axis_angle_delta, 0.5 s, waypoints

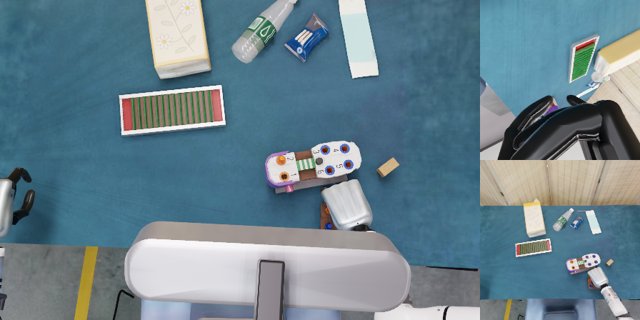R 308 -203 39, -13 33 -93, 93 36 0, 23, tips -22 103 112, -42 122 137, -43 79 92, -54 79 74, -68 84 61. L 320 420 187, 42 -61 -67, 88 9 47, 16, tips 28 98 114, 53 114 133, 49 78 87, 63 78 74, 72 83 55. Camera 209 1 1117, 19 1 -98, 3 -100 0

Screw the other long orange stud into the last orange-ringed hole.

right position: -0.1 0.3 -1.3; rotation: 0.43 -0.90 -0.01 0.2; gripper: 2.8; thumb: 0.0 0.0 0.0; index: 0.0 -0.1 0.0
left position: 0.0 0.0 0.0; gripper: 1.8; thumb: 0.0 0.0 0.0; index: 0.0 -0.1 0.0; ring: 0.0 0.0 0.0
